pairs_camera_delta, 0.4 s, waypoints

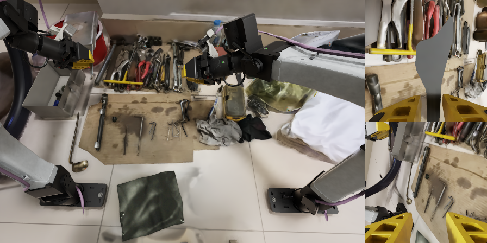R 16 -140 526, -85 10 52, 52 6 85, 31. L -320 -205 582, 59 6 80, 78 -32 -55, 20. Camera 617, -1 -46 -89

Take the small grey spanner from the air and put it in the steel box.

R: position x=+43 y=+7 z=-1 rotation rx=+2.8 ry=+14.0 rz=-2.6 | L: position x=-53 y=+24 z=+19 rotation rx=-9.9 ry=-18.1 rz=+12.0 grip=-20
